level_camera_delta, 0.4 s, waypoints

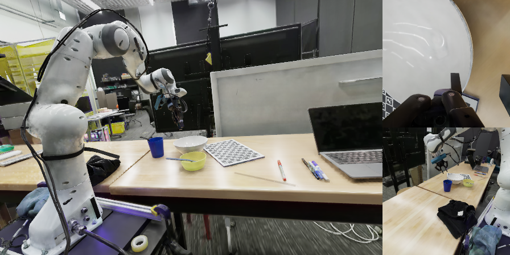R -86 237 1046, 20 87 -44, -35 49 80, 38. Camera 367, -3 23 97, 99 12 0

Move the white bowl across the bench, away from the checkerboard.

R513565463500500500499
